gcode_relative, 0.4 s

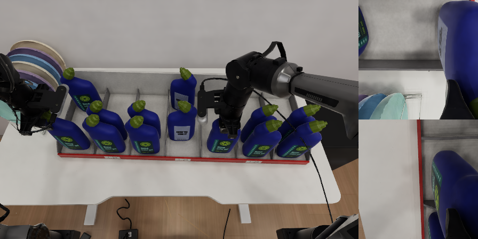R 294 -131 200, 1 0 -100, 100 -4 1, 34. L 307 366 198, 4 0 -100, -100 3 -4, 35. Camera 1 4 725, 51 -1 -86, -1 -100 1

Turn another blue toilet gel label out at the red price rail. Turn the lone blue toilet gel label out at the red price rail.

T1 G91 G1 X-0.1 Y-0.3 Z0.8 A-0.1 B-0.1 C0.1 S0.0
T2 G91 G1 X0.4 Y-0.2 Z0.0 A0.0 B0.0 C0.0 S0.0
